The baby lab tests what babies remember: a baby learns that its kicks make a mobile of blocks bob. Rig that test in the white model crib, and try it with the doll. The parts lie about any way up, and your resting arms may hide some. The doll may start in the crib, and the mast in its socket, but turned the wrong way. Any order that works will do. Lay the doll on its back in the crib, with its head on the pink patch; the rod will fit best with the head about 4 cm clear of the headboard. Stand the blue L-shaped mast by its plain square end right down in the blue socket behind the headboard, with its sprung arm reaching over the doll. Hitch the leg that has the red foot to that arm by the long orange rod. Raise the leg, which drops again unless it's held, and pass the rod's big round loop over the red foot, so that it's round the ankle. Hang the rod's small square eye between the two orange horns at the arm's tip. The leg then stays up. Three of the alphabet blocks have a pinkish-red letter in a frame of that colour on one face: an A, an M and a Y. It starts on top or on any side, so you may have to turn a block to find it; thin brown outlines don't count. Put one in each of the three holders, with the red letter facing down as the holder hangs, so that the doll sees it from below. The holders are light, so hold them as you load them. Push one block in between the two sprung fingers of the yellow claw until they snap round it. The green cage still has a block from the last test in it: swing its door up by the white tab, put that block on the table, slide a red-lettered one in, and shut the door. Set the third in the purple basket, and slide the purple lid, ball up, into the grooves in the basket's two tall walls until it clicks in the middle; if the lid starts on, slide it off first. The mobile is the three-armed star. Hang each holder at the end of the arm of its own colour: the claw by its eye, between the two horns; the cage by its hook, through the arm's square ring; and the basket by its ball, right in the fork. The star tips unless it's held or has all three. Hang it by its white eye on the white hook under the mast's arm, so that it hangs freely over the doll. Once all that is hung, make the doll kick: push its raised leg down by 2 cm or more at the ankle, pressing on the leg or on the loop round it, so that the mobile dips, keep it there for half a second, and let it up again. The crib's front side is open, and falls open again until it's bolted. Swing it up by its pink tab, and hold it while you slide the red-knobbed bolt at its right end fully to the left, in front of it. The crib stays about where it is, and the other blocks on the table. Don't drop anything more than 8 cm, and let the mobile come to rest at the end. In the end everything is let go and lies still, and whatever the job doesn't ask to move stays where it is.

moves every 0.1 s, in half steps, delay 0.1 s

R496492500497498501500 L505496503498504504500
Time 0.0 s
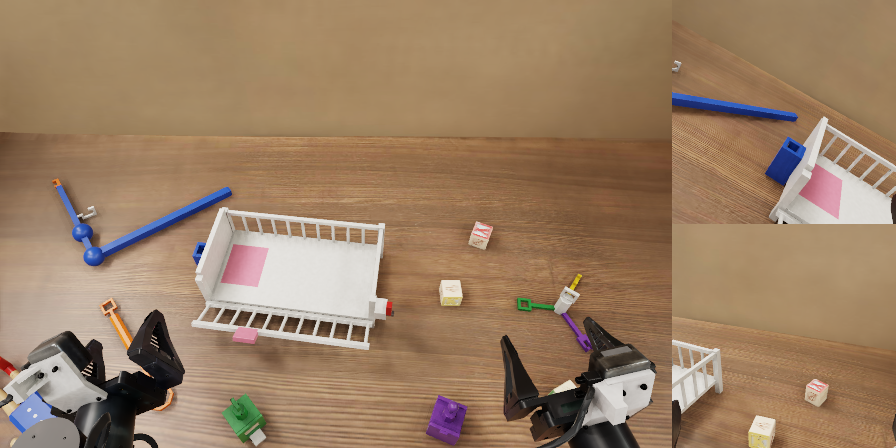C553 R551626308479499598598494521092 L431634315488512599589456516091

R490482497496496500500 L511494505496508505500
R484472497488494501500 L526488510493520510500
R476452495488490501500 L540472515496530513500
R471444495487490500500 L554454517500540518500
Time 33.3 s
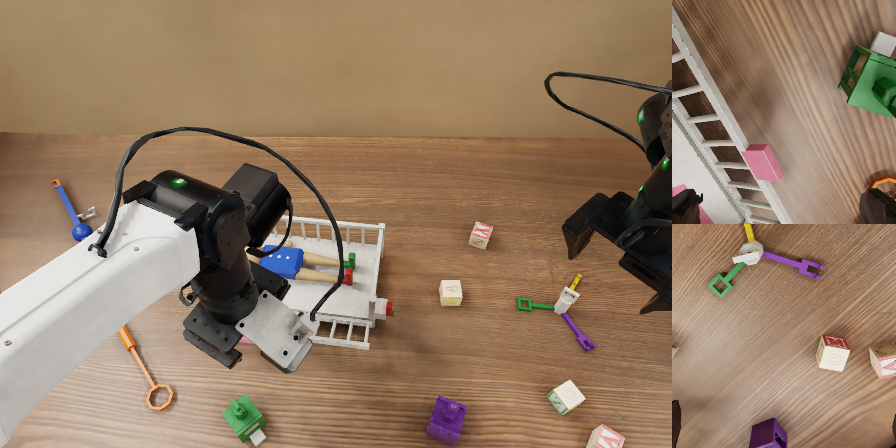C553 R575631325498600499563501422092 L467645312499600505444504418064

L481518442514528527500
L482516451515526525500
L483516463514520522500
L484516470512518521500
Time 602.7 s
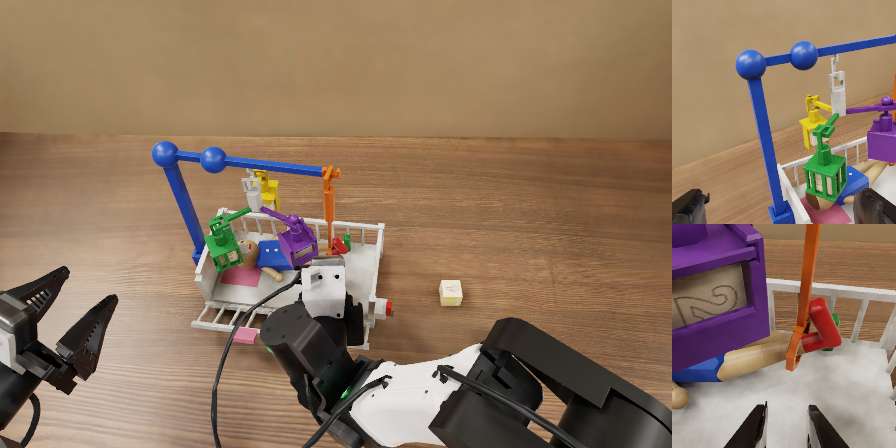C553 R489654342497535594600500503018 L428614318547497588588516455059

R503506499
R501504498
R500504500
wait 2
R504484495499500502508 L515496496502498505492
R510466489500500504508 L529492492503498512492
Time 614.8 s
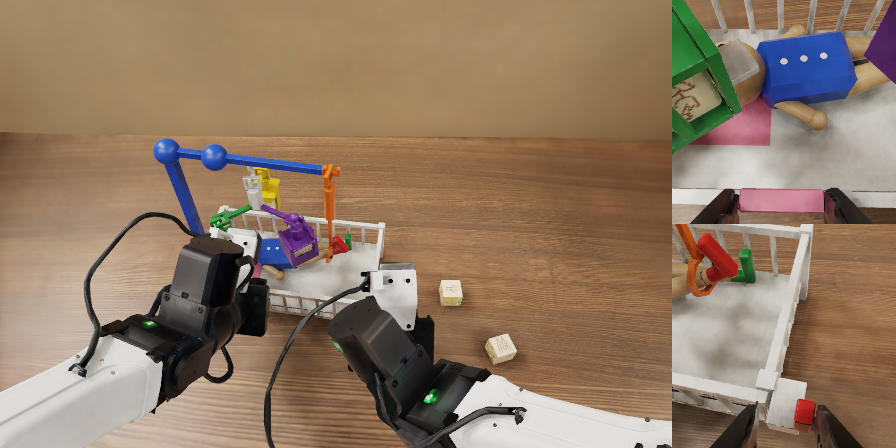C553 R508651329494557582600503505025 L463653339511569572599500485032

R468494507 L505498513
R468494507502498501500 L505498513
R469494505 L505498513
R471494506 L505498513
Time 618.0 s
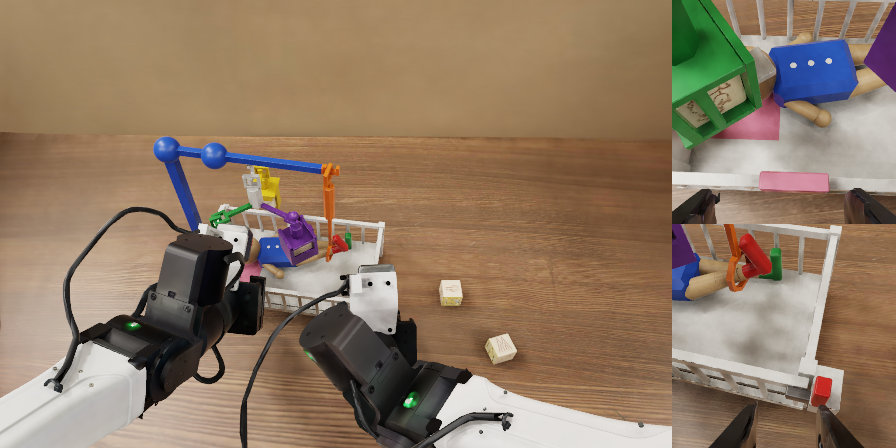C553 R502647324492558581600502508026 L461646336511568573599500485051

R530484484503512499500 L507462472503502495500
R535490483503512495500 L504472469
R535490483503512495500 L505468471
R534486490506512496500 L507466481504498495500
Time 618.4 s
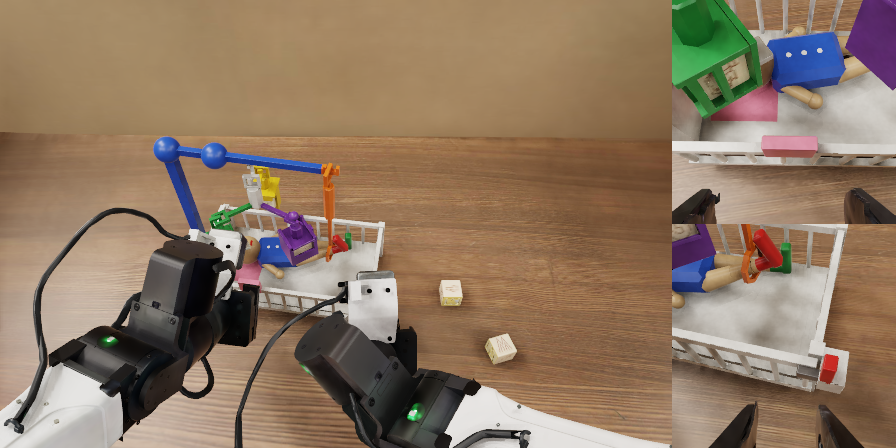C553 R501646321491559580600504509026 L460643331512568572599500484051

R536484491507514495500 L505478485502498496500
R538488490506514492500 L503490486497498496500
R538486490506514492500 L500494487496496498500
R538484496507514495500 L503492490
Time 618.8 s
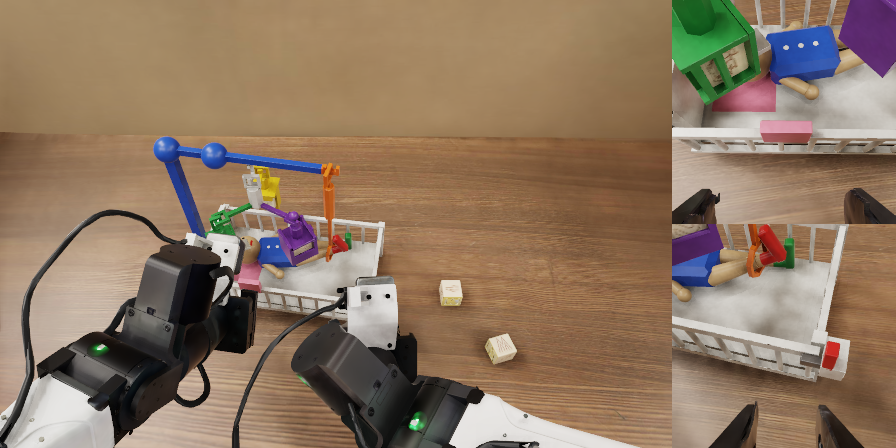C553 R501645319491559580600504509026 L460643329511570571599501484051

R538484494507514495500 L503488493
R539486492506514492500 L504486495
R538488490506514492500 L504486495
R537488498506514492500 L504488495
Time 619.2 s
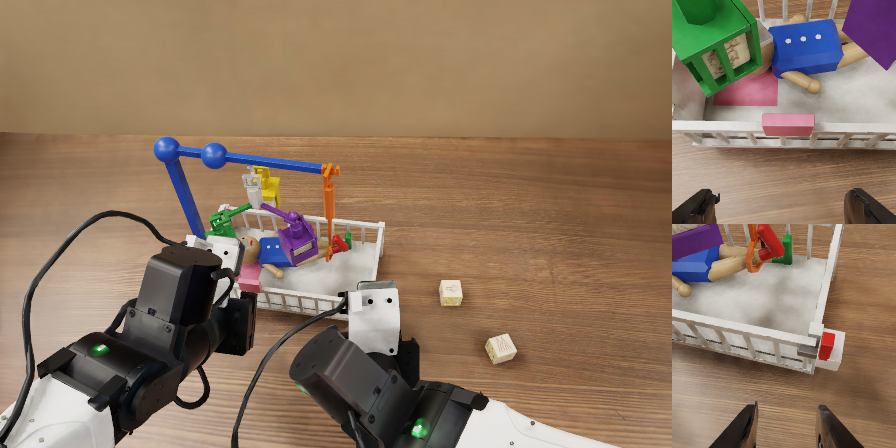C553 R502644317491560580600503508026 L460643329511570571599501484051

R537488502507514495500 L504488495
R538490505507514495500 L504488497
R538492505508512493500 L503490499
R536492504508512493500 L502494501
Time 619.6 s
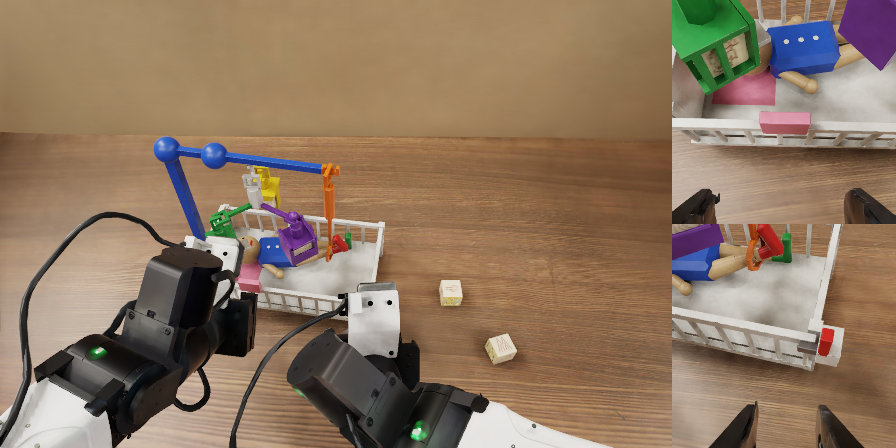C553 R502644317492560579600504508026 L461642328511569571599500485051

R536492504508512493500
R534496503506512492500
R529504501503508493500
R522510500501506494500
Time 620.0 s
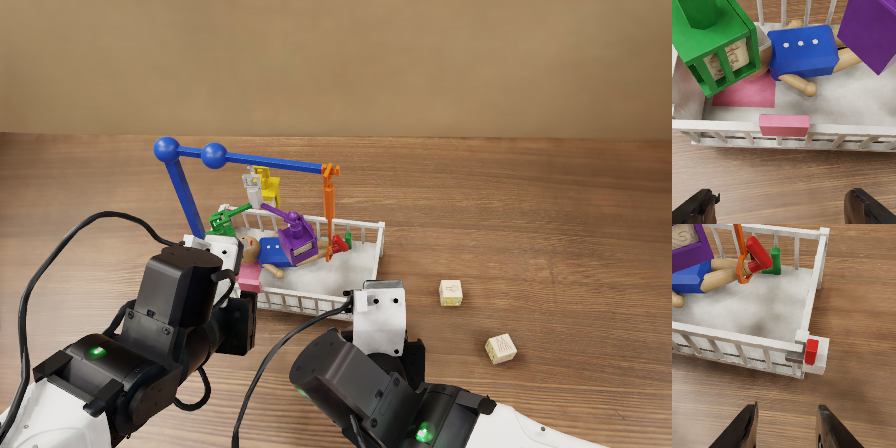C553 R504641317495557582600502504026 L461642328511569571599499485051

R514512498
R508510497
R505508498
R503506499
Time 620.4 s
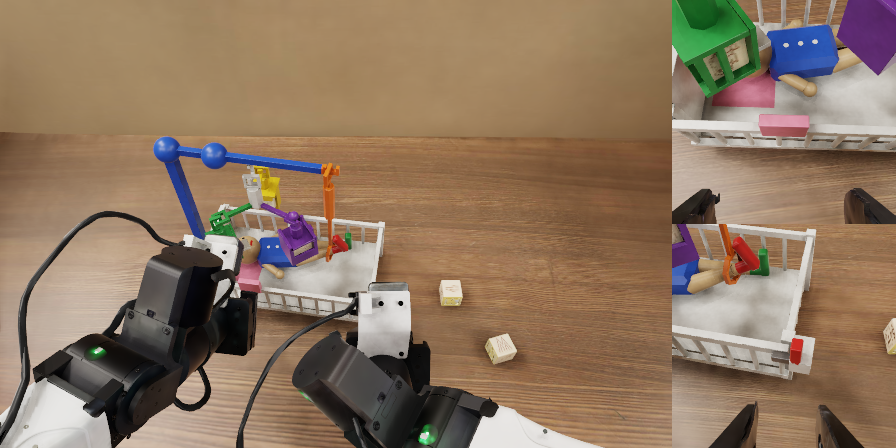C553 R506642317497557582600501503026 L461642328511569571599499485051

hold
hold
hold
hold
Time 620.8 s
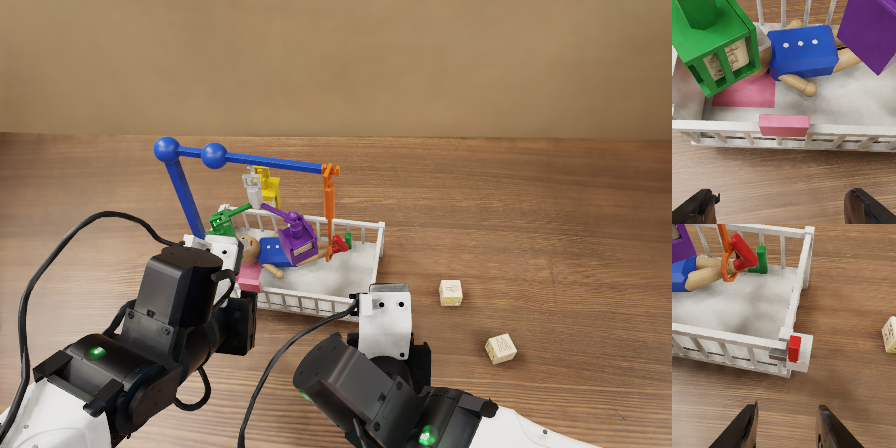C553 R506642317498557582600500503026 L461642328511569571599499485051

hold
hold
hold
hold
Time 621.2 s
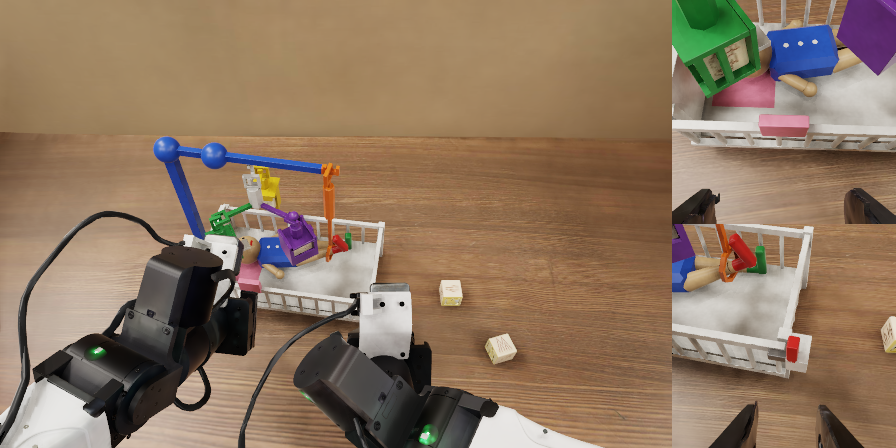C553 R506642317498557582600500503026 L461642328511569571599499485051

hold
hold
hold
hold
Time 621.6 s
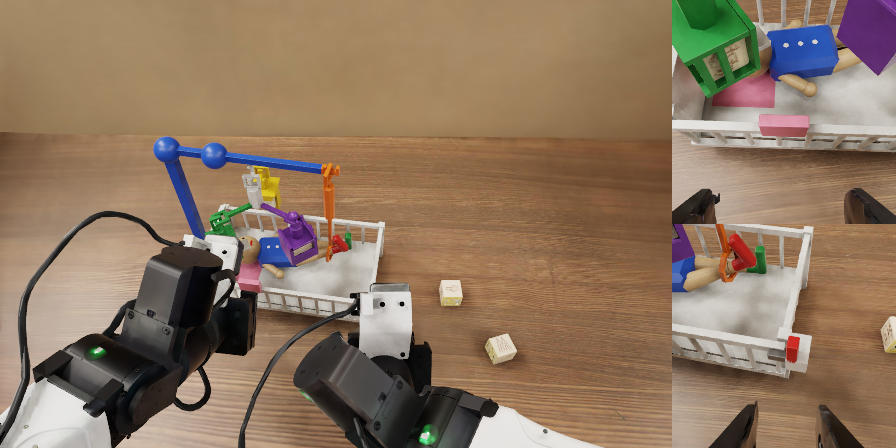C553 R506642317498557582600500503026 L461642328511569571599499485051

hold
hold
hold
hold
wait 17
done
